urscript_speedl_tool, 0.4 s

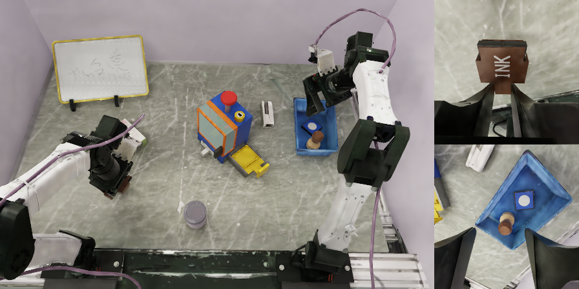R 331 773 608, -32 88 34, 84 10 54, 75. L -264 866 369, 2 98 17, 90 6 -44, 24. Camera 938, 3 86 52, 100 -4 0

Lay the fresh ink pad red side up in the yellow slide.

speedl(in_tool([-0.023, -0.132, -0.047, 0.22, 0.01, 0.40]), a=5) # right
rq_move(42) # right
speedl(in_tool([0.049, 0.027, -0.052, 0.14, 0.22, 0.39]), a=5) # left
rq_move(225) # left
